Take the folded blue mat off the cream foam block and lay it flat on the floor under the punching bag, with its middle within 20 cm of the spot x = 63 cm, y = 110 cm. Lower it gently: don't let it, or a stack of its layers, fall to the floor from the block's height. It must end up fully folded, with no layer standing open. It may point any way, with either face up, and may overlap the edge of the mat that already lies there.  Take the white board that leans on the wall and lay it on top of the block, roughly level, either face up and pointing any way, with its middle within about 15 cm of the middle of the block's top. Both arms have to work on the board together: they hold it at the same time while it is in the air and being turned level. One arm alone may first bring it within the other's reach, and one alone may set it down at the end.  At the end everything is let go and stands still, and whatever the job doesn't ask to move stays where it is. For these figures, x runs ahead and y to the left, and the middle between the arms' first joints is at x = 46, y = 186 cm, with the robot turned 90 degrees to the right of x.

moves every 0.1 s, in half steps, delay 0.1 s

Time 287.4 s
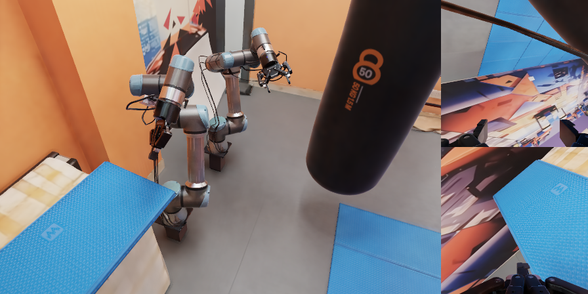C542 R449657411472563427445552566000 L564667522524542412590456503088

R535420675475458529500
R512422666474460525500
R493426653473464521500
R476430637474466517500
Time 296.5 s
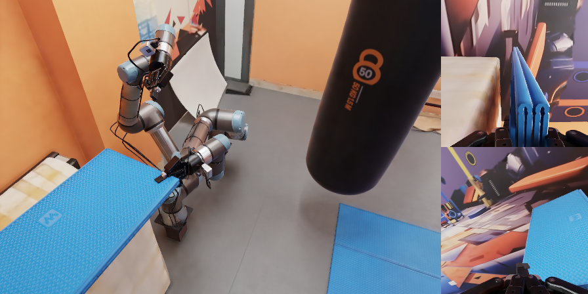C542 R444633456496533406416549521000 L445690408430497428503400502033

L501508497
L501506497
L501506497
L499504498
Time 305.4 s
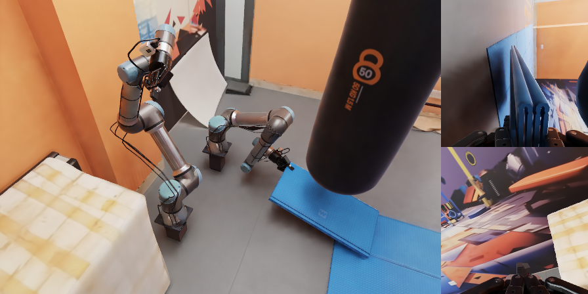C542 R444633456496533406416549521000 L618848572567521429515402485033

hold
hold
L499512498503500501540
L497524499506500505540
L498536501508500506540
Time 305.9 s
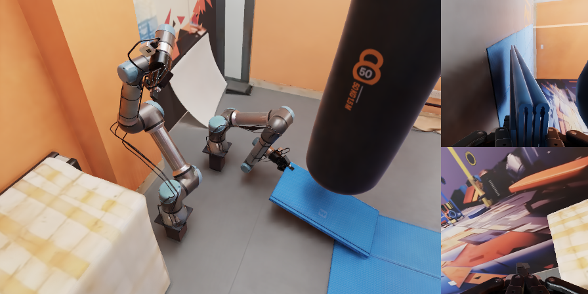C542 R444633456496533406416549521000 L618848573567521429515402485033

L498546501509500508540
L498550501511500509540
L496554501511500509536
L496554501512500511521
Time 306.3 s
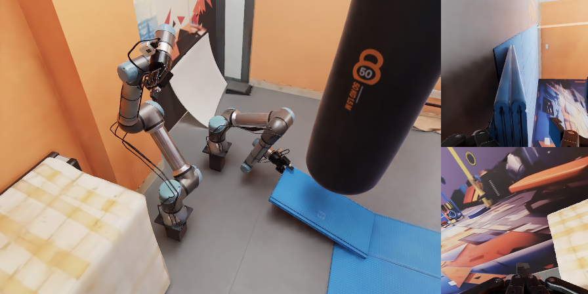C542 R444633456496533406416549521000 L618853573567525430517403482070

L496548501509500510515
L496548501509500510511
L496548501509500510500
L496550501509500510500
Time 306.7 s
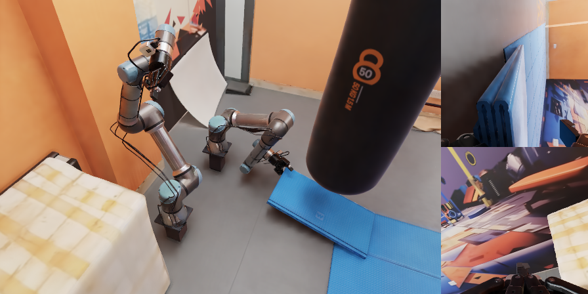C542 R444633456496533406416549521000 L617858573566530431521405478088

L496552501511500509500
L497554503511500509500
L497554503512500511500
L497554503512500511500
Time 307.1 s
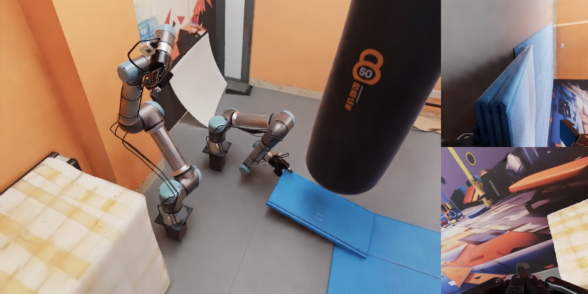C542 R444633456496533406416549521000 L617864573565535432524406474088

L499548503509500510500
L498548501509500510500
L496550501509500510500
L496552501509500510500
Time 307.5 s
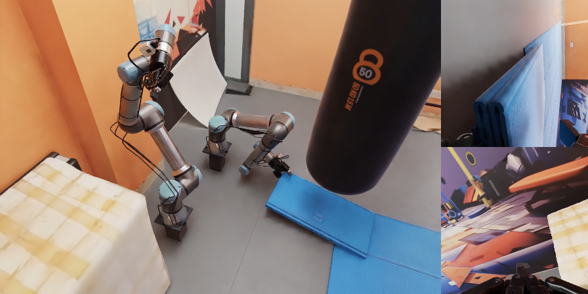C542 R444633456496533406416549521000 L617870574563541434528409470088

L496552501511500509500
L497554503512500511500
L497554503512500511500
L497554503512500511500
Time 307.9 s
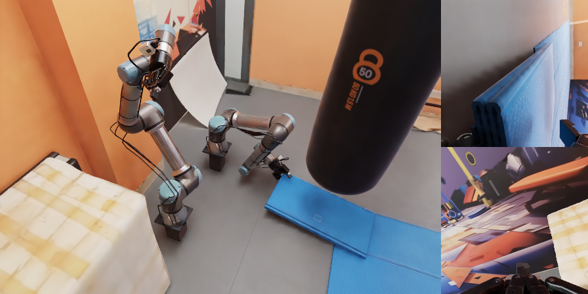C542 R444633456496533406416549521000 L616876574562546436531411467088

L497548503509500510500
L488536510506500506500
L481524519506500505500
L472514525
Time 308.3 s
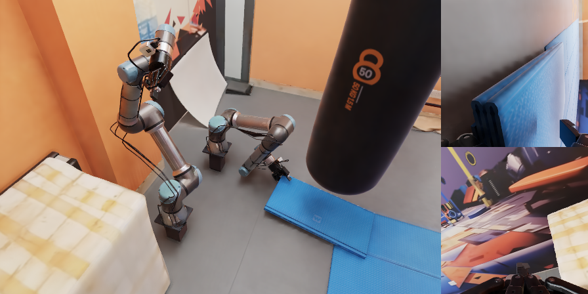C542 R444633456496533406416549521000 L616881574560550438534413464088

L468506531
L467502535
L473502527
L473500529
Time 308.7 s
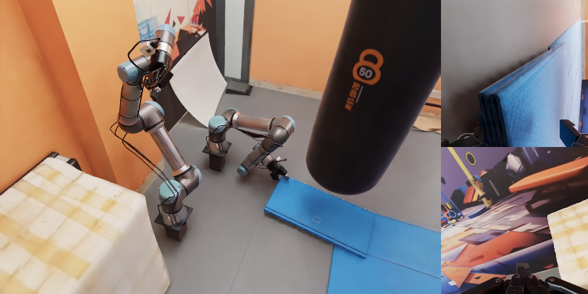C542 R444633456496533406416549521000 L613882578560551438535414463088

L472500530
L468500533
L467500535
L465500536
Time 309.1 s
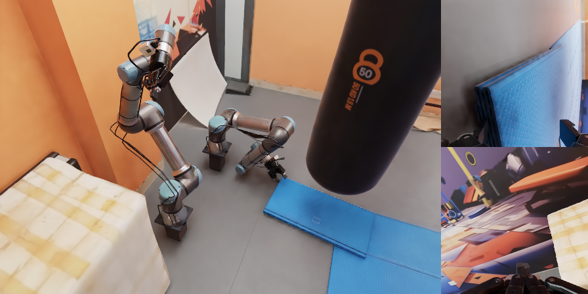C542 R444633456496533406416549521000 L609882581560551438535414463088

L473500527
L474456525
L477410522
L488372535501500497500
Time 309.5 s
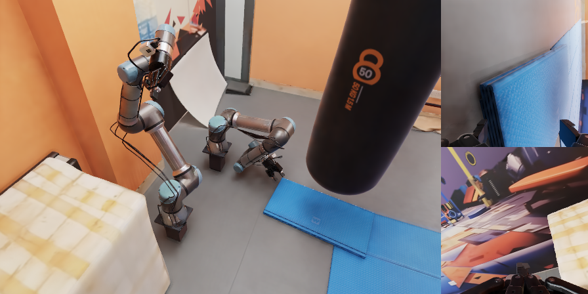C542 R444633456496533406416549521000 L606880585559551438535414462088

L500344548505500494500
L520348571511502488500
L535356594516502483500
L535390587514502483500
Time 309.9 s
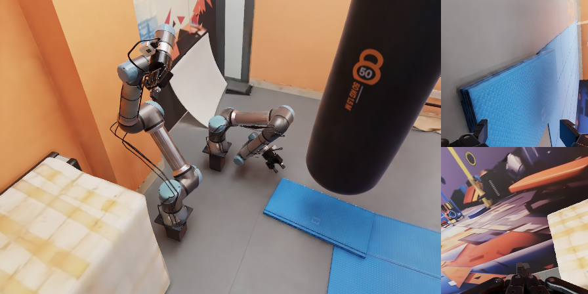C542 R444633456496533406416549521000 L606864590561551439533414461088

L531420578512502486500
L524444564509502489500
L518460553508502491500
L516468545508502493500
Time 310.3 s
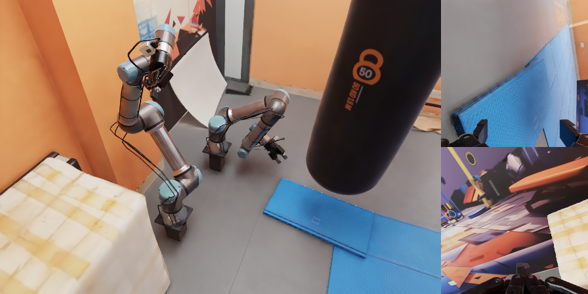C542 R444633456496533406416549521000 L610852600564550441527414456088

L516472543508500493500
L515474541508500493500
L514476538506500494500
L519460567511502488500
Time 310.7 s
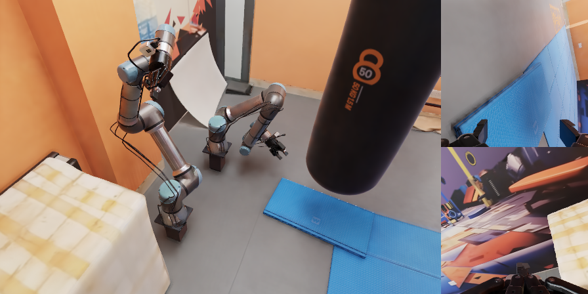C542 R444633456496533406416549521000 L612849605565550442524415453088

L526440597516502483500
L526422624520502477500
L525408643523502474500
L516400652523502472500
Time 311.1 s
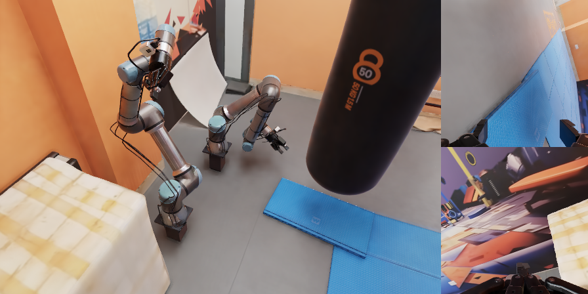C542 R444633456496533406416549521000 L615842615568549445518416448088

L508422619519502480500
L500420621519502480500
L492416624521500479500
L485408634522500476500
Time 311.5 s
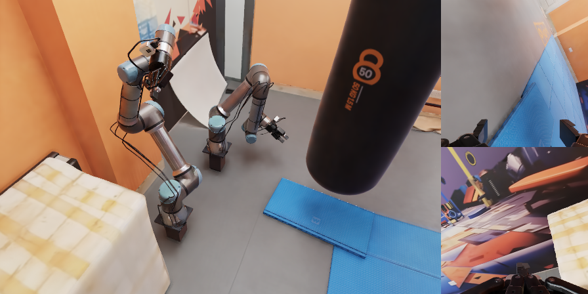C542 R444633456496533406416549521000 L617832631572546448509420441088

L473398642525500473500
L464392647525500471500
L468416613521500479500
L468428594517498482500
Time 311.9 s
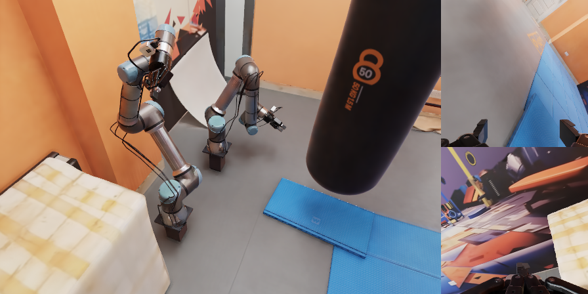C542 R444633456496533406416549521000 L614820648577543453501425433088

L471440576514498485500
L479456555510498491500
L484472536506500494500
L491484519
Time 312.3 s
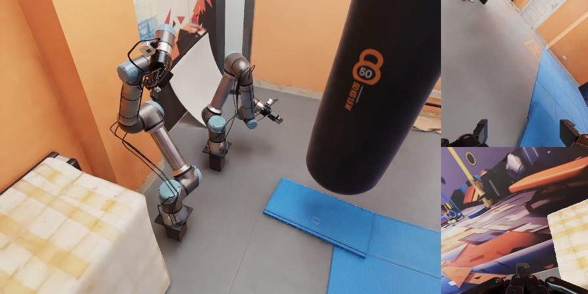C542 R444633456496533406416549521000 L611813658580541456496430429088

L495492510
L497496505
hold
hold
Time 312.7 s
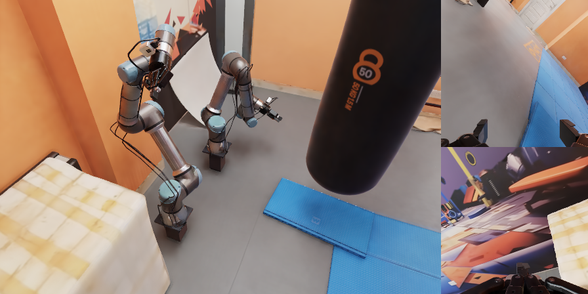C542 R444633456496533406416549521000 L610811660580540456495431428088

hold
hold
hold
L499502504500498500500
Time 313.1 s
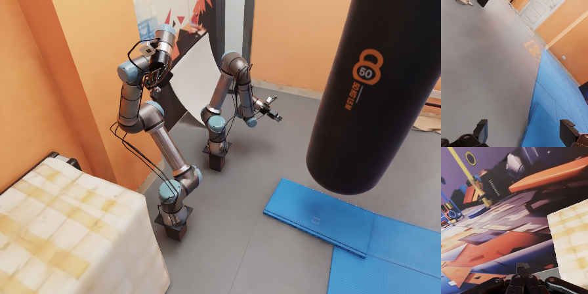C542 R444633456496533406416549521000 L610811660580540456495431428088

L493502519500494500500
L484504545500488500500
L473508575498480501500
L458512607496472501500
L440516638496464501500
L421518663494458502500
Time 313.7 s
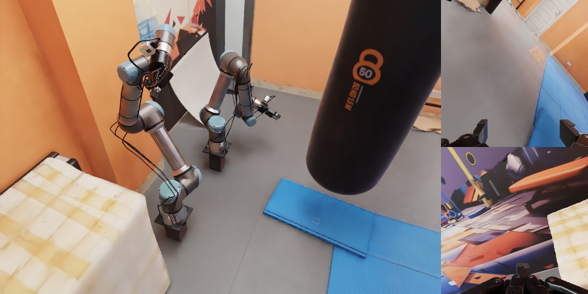C542 R444633456496533406416549521000 L607811668583540462501431428088

L396522685494450502500
L371524699494444502500
L345524709492438502500
L374520661494450502500
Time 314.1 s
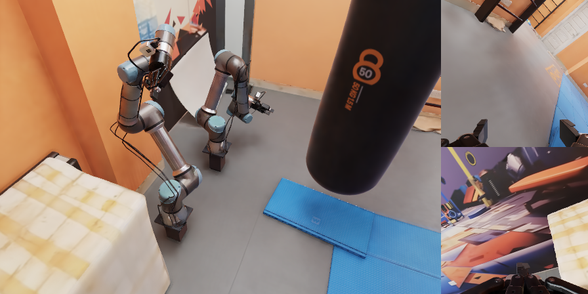C542 R444633456496533406416549521000 L596814690589540478515429431088

L353520661494448500500
L330522660494444500500
L292524667494434500500
L327520631494446500500
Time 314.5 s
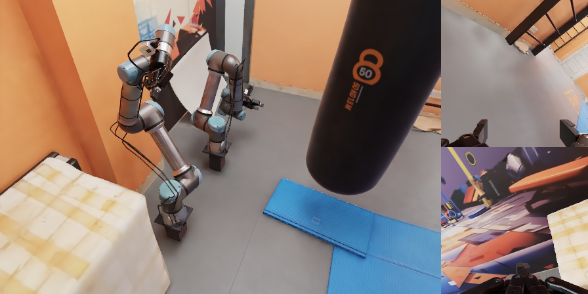C542 R444633456496533406416549521000 L578816711592540498530428438088

L302520626493442498500
L281522616493438498500
L246524612492430496500
L293520583493444498500
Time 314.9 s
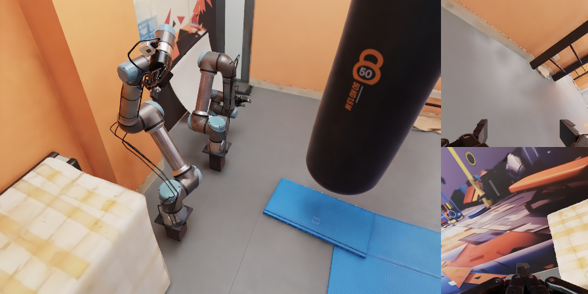C542 R444633456496533406416549521000 L554818727590540520544426449088

L275520570492440496500
L261520553492438496500
L235522538494432495500
L288518524494446495500
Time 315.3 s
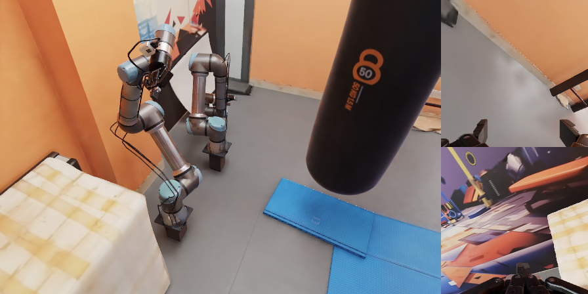C542 R444633456496533406416549521000 L526820738582539542554424465088

L280518507496444495500
L278518491496442495500
L266518474496438495500
L261518459496436493500
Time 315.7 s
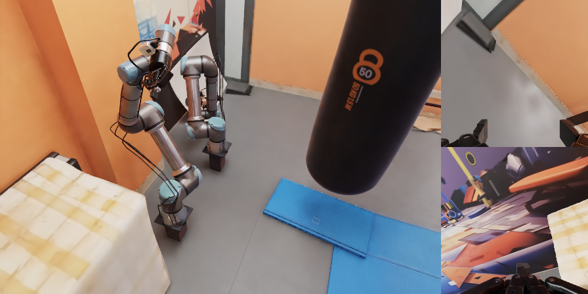C542 R444633456496533406416549521000 L498822740570539560560422480088

L269518444496438493500
L287516434496440493500
L310514429498446494500
L338512429498452494500
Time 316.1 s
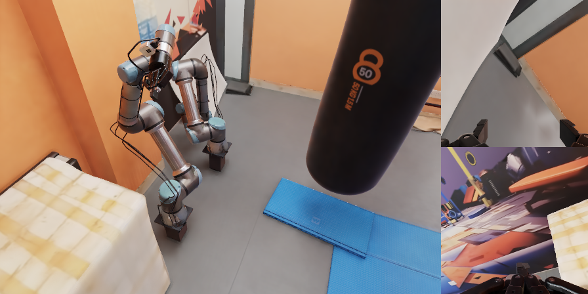C542 R444633456496533406416549521000 L470824734553538576561421497088

L367512435499460496500
L397510444499468496500
L428508457499478498500
L456506472499486498500
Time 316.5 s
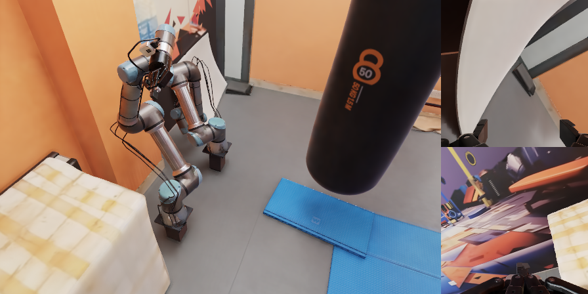C542 R444633456496533406416549521000 L453825727540537584559419508088

L476504482499492498500
L489502491
L496502495
hold
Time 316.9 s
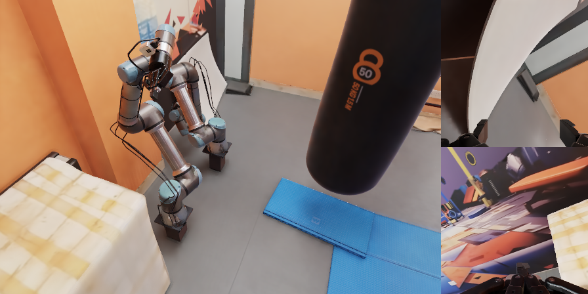C542 R444633456496533406416549521000 L449826724536537586558419511088

hold
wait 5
L496504508501502504500
L484518524507510508500
L470538545511520515500
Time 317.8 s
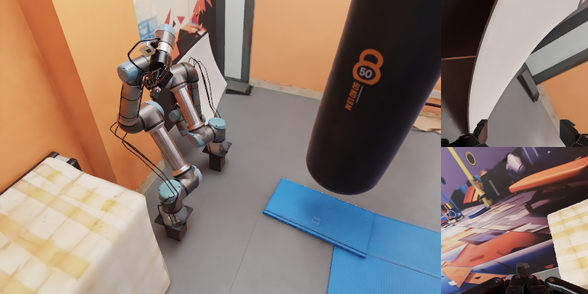C542 R444633456496533406416549521000 L449826724536537586558419511088

L452562569520530523500
L437582587528538529500
L427596596535542533500
L421602596540544534500
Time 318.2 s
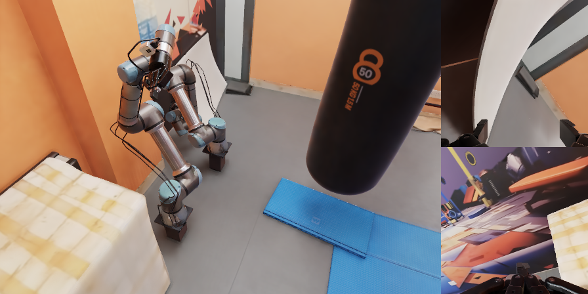C542 R444633456496533406416549521000 L444833731542535584565424499088

L422600587541540531500
L429590574538534528500
L444570555532526522500
L463546535521518514500
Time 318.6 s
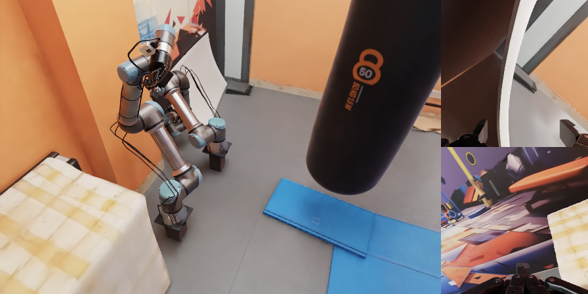C542 R444633456496533406416549521000 L435844742552528581572435476088

L477528520513510509500
L488514510508506504500
L494506506
L497502503
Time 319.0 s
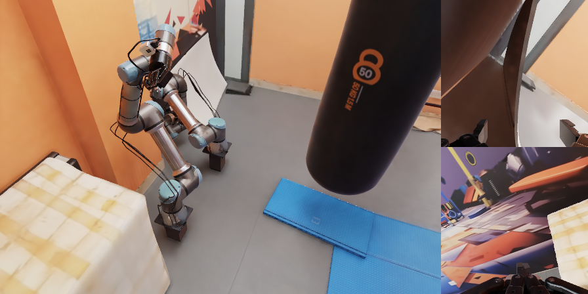C542 R444633456496533406416549521000 L432849745555524580573440467088

hold
hold
hold
hold
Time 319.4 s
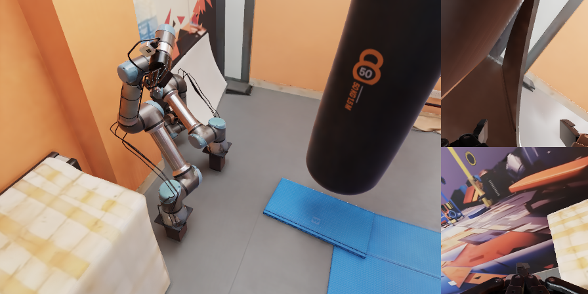C542 R444633456496533406416549521000 L431849745556524579573441466088

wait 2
L505506511
L521516540498500501500
L541530577
L563540608
L575542619
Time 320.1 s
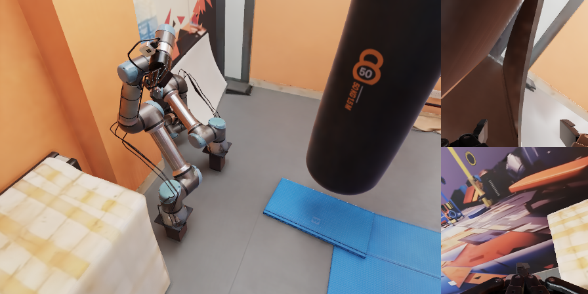C542 R444633456496533406416549521000 L433851749556524579573441467088

L570536606
L553524576
L535514546
L518506526
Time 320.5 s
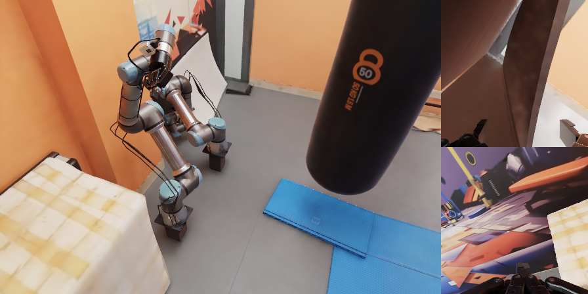C542 R444633456496533406416549521000 L441855762556525579573441467088

L510504512
L506502506
L503502503
hold
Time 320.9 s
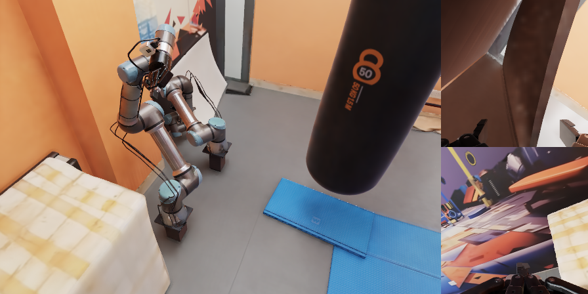C542 R444633456496533406416549521000 L442856764556525579573441467088

hold
hold
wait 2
R500500500500500500540 L500498500500500500460
R500500500500500500540 L500498500500500500460
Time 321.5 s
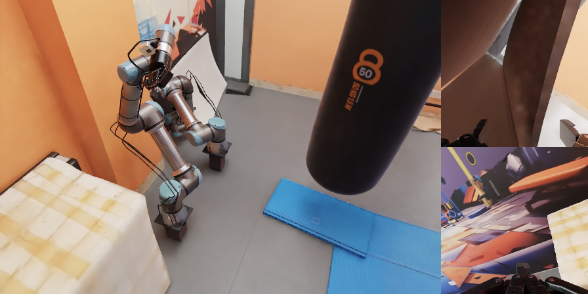C542 R444633456496533406416549521000 L443856764556525579573441467088

R500500500500500500540 L500498500500500500460
R500500500500500500540
R500500500500500500532 L500500500500500500460
R500500500500500500516 L500500500500500500460
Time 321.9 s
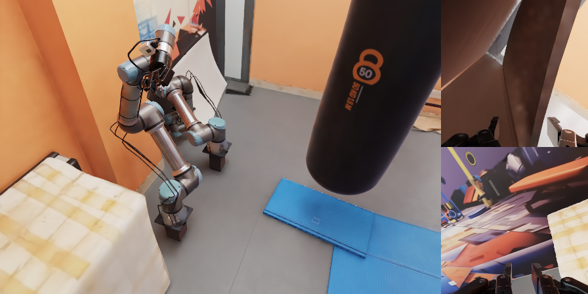C542 R444633456496533406416549521034 L443856764556525579573441467055

R500500500500500500505 L500498500502500499460
R500500500500500500505 L500498500502500499460
L500498500502500499461
L500500500500500500474
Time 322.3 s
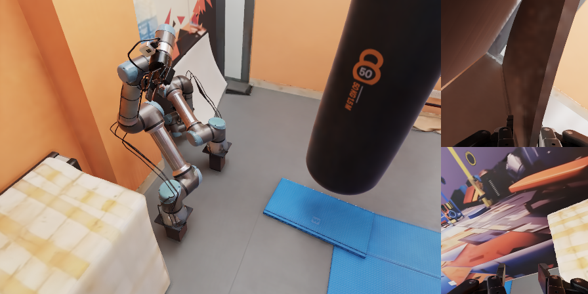C542 R444633456496533406416549521045 L443855764556524579573441466020

L499502498500500500487
L497504499500498500492
L497504499500498500492
L497504499498498501492
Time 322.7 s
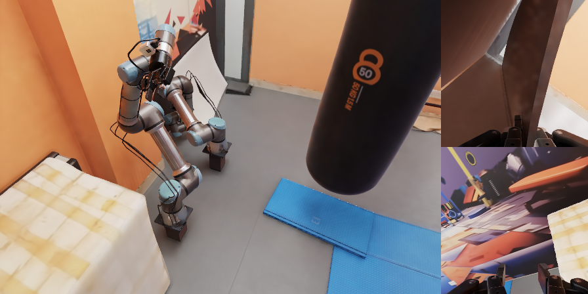C542 R444633456496533406416549521045 L443855764556524579573441466009

hold
hold
hold
hold
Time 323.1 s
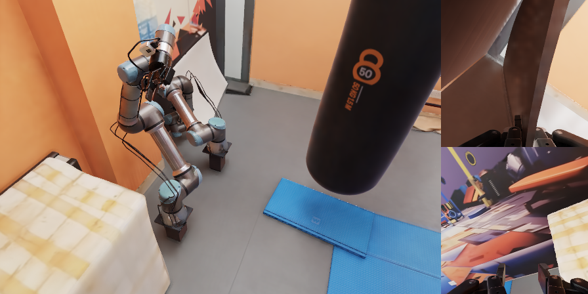C542 R444633456496533406416549521045 L443855764556524580574441466009

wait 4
L499488498
L501472496494500502492
L501442491491500505492
L504412486490500507492
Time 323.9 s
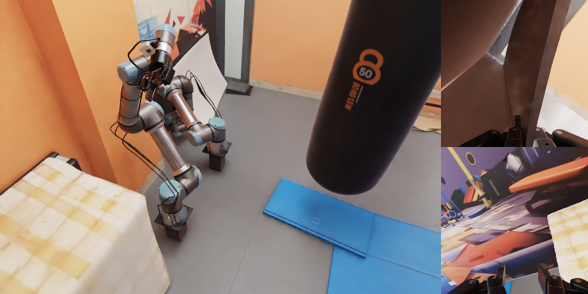C542 R444633456496533406416549521045 L443855764555525579574441467009

L507376477485500513492
L511348467481500514492
L516330457480498517492
L515364462483498514492
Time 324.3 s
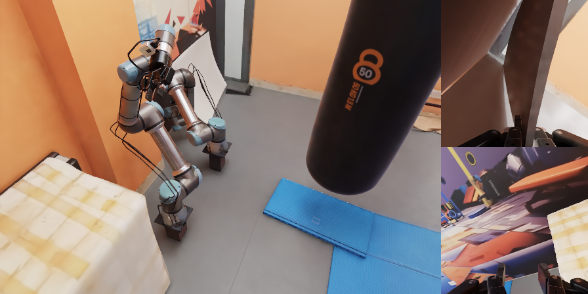C542 R444633456496533406416549521045 L443841762554532578576442471009

L518362457483498514492
L523358451481498514492
L527342446480498517492
L533330437478496517492
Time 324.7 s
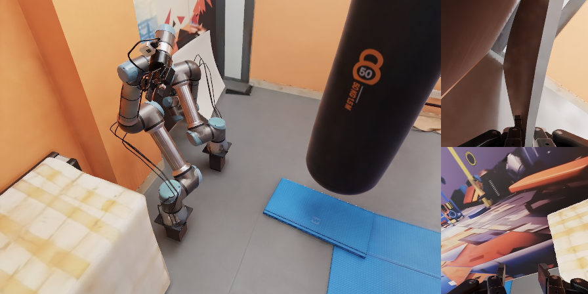C542 R444633456496533406416549521045 L444824757551541576580444476009

L528368449483498514492
L533366446483496514492
L539362444481496512492
L546348440479494515492
